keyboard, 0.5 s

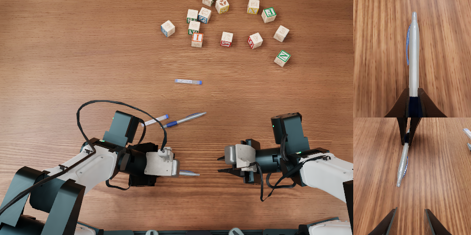R 118 847 158, -84 54 1, -2 -5 100, 26. L -28 881 149, 64 77 -5, -7 -1 -100, 10. Camera 898, 0 95 32, 100 0 0

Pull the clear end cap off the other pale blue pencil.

R> a34 f13 w1 L> r1 w1 q3 j3 x3
